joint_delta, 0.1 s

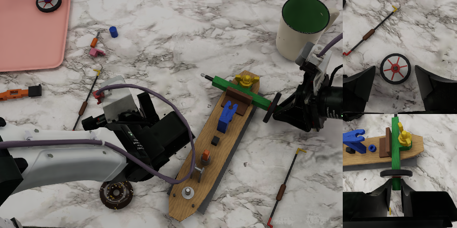R joints 2 88 37 -3 -53 -39, 299 -179 66, 34 80 -49, 87 -46 -15, 18. L joints -55 101 43 -18 -60 -74, 278 151 29, 76 42 -49, 48 -88 0, 84. Camera 1 -1 697, 41 6 -91, 4 -100 -5

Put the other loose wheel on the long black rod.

R500500500500500500486 L501504494509506507499
